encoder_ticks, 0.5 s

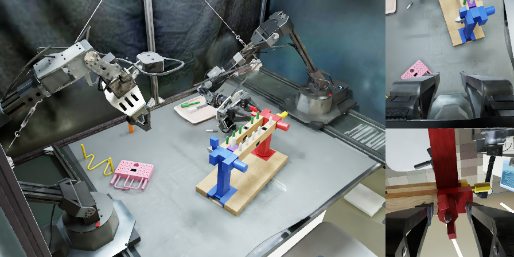R joints -28 36 7 61 115 45, -13 -114 154, -98 -19 -3, 18 -98 10, 38. L joints -6 -50 28 1 85 -1, -11 295 304, -3 -46 -89, -100 9 -1, 29. Camera -573 586 755, 63 -49 -60, -62 -79 0
1730,2452,2124,2737,3354,2562,38,1982,1475,2365,2055,3017,2037,29

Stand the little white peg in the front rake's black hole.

1726,2452,2128,2741,3356,2568,38,1982,1475,2365,2055,3017,2037,29
